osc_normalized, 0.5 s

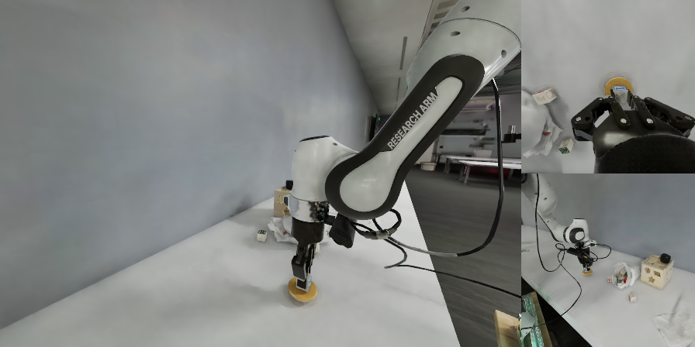R 452 166 47, 1 0 -100, -33 94 0, 30. Camera 222 522 391, 73 -65 -19, -66 -75 2

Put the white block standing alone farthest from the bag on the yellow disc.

[-0.001, 0.001, -0.007, 0.005, 0.003, 0.003, -0.14]
